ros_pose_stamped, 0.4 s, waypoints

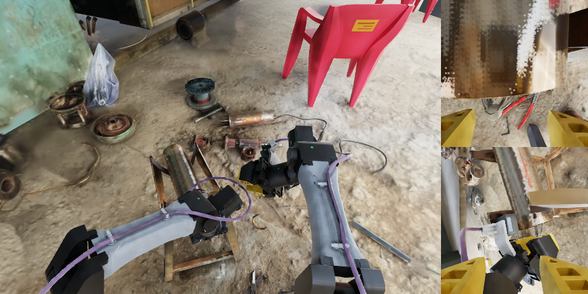R 286 -147 598, 30 74 -61, -8 -61 -79, 40. L 242 -31 431, 34 3 -94, 28 -96 7, 56. Camera -91 -66 1124, 70 -3 -71, -7 -100 -3
right_pose: {position: {x: 0.2857, y: -0.1469, z: 0.5977}, orientation: {x: -0.890, y: 0.104, z: -0.118, w: 0.427}}
right_gripper: {position: 0.0397}
left_pose: {position: {x: 0.2422, y: -0.0310, z: 0.4314}, orientation: {x: 0.974, y: 0.143, z: 0.176, w: 0.009}}
left_gripper: {position: 0.0555}

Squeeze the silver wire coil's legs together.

right_pose: {position: {x: 0.2857, y: -0.1469, z: 0.5978}, orientation: {x: -0.890, y: 0.103, z: -0.119, w: 0.428}}
right_gripper: {position: 0.0403}
left_pose: {position: {x: 0.2061, y: -0.0342, z: 0.4541}, orientation: {x: 0.971, y: 0.155, z: 0.180, w: 0.007}}
